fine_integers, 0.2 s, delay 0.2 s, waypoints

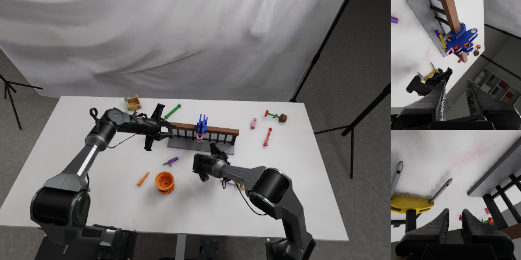R 329 -95 77, 45 -47 -75, 87 41 27, 20. L 348 130 268, 36 -68 -64, 68 -28 68, 30. Camera -98 10 910, 57 4 -82, 6 -100 0
32887,-9524,7664,14002,19892,-1742,1962,34752,13022,26836,19969,10642,9,2953

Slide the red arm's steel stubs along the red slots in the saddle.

33742,-13140,7969,21453,15676,-695,3370,33925,10496,27166,23457,3406,3286,2831
